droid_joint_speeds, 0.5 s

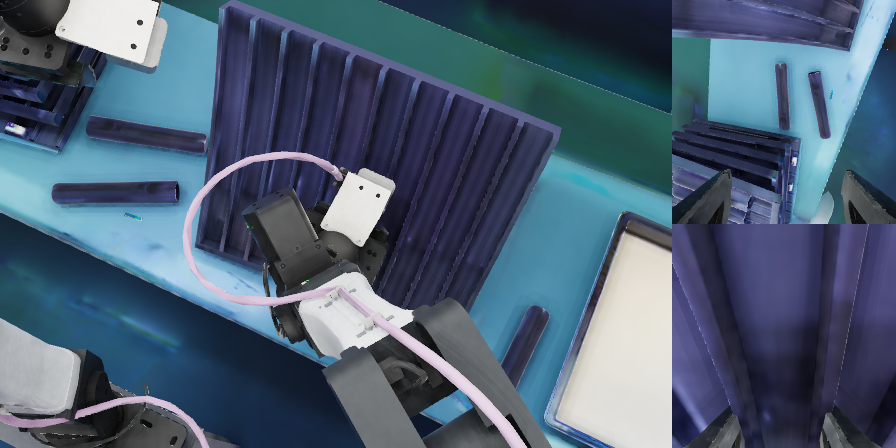R joints 55 123 61 3 37 46, 335 72 155, 73 -1 -69, -2 -100 -1, 37. L joints 22 92 98 -85 7 100, 298 331 413, 22 -3 -98, -95 -21 -21, 56. Camera 65 -25 959, 30 14 -94, 43 -90 0

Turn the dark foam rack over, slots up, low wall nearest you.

[-0.16, 0.09, 0.24, -0.38, -0.34, -0.03, 0.74, 0.33, 0.22, 0.01, 0.09, 0.11, 0.24, 0.37]
